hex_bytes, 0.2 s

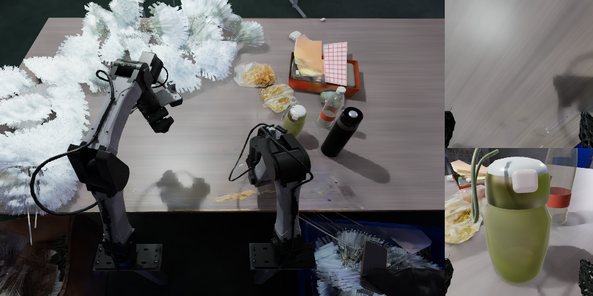R 238 827 603, 65 7 76, 76 2 -65, 93. L -207 684 551, 4 98 19, 60 13 -79, 93. Camera 912, 1 84 54, 100 -1 0

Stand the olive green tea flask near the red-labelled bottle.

7FB7FF8028057FD7EF000800800800800800800000
